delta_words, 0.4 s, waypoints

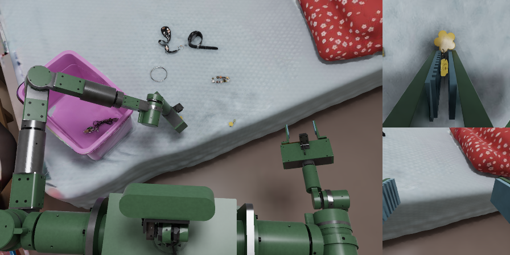R 396 1079 421, 6 33 94, 95 -31 5, 86. L -42 1220 504, 20 97 15, 64 -2 -77, 7. Camera 1237, 1 93 36, 100 -2 0

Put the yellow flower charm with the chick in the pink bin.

R right 0 tipaway 0 L left 62 up 146 away 13 ccw 4 close 7
